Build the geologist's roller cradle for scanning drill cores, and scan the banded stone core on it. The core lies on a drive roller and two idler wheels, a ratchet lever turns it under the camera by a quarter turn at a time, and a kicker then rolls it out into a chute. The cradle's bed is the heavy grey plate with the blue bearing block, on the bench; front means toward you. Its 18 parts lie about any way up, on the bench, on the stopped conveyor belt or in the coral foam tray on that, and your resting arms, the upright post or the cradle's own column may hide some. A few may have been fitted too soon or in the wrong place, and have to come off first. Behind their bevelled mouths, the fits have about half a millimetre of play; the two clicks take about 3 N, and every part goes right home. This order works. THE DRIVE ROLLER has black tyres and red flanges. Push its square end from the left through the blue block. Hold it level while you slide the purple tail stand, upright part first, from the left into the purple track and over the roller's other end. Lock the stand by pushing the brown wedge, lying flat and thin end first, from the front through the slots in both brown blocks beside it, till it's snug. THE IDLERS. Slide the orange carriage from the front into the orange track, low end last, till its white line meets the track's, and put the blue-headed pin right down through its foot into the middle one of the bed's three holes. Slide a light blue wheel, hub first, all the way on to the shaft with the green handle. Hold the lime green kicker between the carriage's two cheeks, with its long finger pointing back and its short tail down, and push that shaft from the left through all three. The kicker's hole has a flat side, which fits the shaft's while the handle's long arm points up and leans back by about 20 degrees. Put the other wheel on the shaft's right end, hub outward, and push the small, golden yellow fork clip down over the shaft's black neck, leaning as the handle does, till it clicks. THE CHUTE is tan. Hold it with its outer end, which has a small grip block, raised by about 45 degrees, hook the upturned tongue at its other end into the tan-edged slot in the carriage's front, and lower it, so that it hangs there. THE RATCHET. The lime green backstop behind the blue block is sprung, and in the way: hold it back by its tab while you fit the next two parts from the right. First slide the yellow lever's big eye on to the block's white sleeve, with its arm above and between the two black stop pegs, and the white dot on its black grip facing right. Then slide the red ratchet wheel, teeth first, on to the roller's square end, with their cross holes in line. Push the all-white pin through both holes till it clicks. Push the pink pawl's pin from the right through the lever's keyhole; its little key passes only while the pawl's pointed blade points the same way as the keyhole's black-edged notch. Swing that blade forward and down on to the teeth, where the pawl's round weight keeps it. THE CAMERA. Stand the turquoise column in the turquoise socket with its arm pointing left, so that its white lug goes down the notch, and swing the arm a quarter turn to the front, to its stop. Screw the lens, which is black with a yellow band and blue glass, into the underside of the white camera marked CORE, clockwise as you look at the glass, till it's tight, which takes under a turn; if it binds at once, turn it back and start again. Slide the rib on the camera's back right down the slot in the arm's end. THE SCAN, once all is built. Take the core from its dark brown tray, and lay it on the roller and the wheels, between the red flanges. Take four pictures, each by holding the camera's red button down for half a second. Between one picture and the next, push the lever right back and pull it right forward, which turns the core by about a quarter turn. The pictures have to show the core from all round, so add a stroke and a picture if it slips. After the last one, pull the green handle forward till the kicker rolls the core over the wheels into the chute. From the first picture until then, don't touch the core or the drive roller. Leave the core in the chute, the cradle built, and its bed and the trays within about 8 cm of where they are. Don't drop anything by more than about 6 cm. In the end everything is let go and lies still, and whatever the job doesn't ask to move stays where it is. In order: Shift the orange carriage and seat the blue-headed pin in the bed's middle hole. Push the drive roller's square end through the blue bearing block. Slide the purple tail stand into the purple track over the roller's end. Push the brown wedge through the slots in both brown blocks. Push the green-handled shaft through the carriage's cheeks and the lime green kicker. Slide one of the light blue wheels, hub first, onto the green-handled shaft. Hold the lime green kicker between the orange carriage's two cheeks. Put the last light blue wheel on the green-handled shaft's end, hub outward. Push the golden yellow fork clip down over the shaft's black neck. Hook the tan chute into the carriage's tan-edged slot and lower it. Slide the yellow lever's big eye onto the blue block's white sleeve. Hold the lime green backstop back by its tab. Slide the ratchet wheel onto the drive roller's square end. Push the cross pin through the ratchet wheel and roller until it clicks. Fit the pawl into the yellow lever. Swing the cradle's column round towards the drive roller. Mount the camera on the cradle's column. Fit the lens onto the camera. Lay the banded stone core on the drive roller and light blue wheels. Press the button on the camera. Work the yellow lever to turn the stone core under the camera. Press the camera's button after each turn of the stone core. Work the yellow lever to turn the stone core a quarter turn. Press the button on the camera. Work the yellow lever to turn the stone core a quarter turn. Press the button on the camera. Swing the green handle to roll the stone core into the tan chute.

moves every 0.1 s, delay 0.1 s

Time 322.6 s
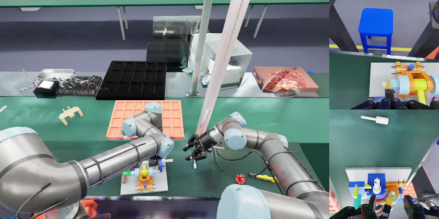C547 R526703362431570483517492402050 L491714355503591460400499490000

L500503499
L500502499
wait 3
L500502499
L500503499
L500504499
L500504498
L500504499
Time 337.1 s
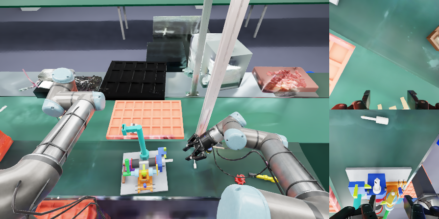C547 R526703362431570483517492402050 L378682412477596516415488448065

L481505517503498502500
L481505517503498502500
L481505517503498502500
L481505517503498501500
L481505517503498501500
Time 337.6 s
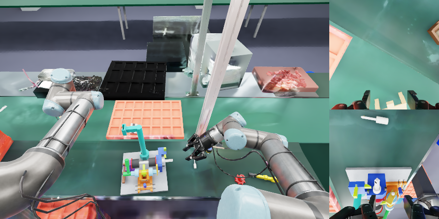C547 R526703362431570483517492402050 L373684416475595517416488447065

L481505517503498501500
L481506517503498501500
L482506517503498502500
L482506517503498502500
L482506517503498502500
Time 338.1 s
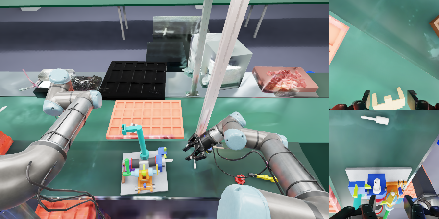C547 R526703362431570483517492402050 L368687421474595520418489445065

L482506517503498501500
L482506517503498501500
L482506517503498501500
L482506517504498501500
L482507517504498502500
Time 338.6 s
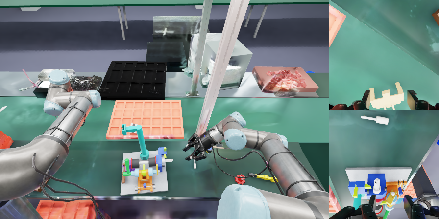C547 R526703362431570483517492402050 L363689425472594522419489443065

L482507517504498502500
L482507517504498502500
L482508517503498502500
L482508517503498502500
L483508517503498501500
